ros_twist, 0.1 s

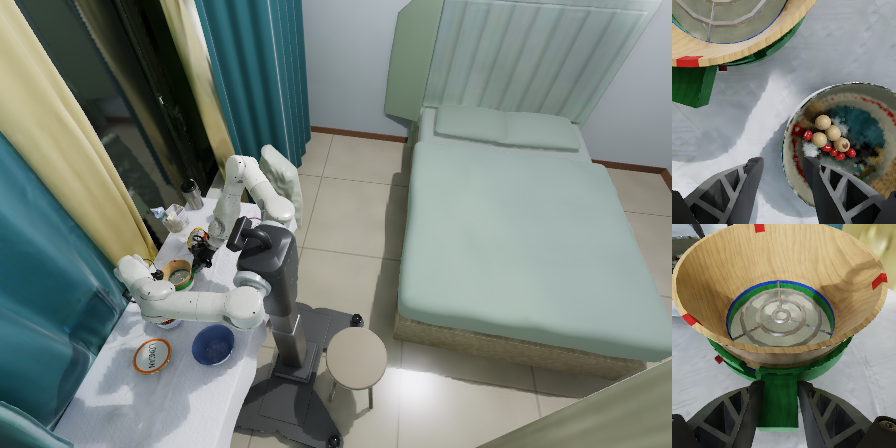R 431 -119 73, 54 49 -68, 67 -74 -1, 24. L 525 73 96, -3 1 -100, -87 50 3, 29. Camera -374 658 1519, 10 -62 -78, -99 -16 0

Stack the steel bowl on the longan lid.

right_twist: {linear: {x: 0.000, y: 0.000, z: 0.000}, angular: {x: 0.00, y: 0.00, z: 0.00}}
right_gripper: {position: 0.000}
left_twist: {linear: {x: -0.008, y: 0.012, z: -0.097}, angular: {x: 0.00, y: 0.00, z: 0.00}}
left_gripper: {position: 0.030}
